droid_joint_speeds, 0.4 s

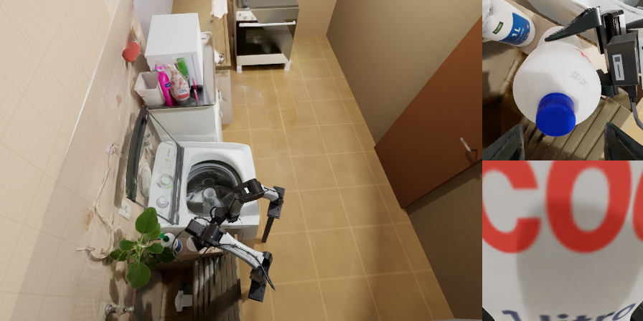R joints 39 124 52 77 -26 -17, 361 158 617, 41 91 7, 85 -41 32, 77. L joints -11 90 107 -87 1 30, 312 171 764, 33 -8 -94, -63 -76 -16, 56. Camera 59 395 1939, 14 -50 -85, -96 -27 0

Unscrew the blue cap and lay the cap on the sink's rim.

[0.00, 0.00, 0.00, 0.00, 0.03, 0.00, 0.45, 0.01, 0.00, -0.02, 0.02, 0.00, 0.00, 0.45]
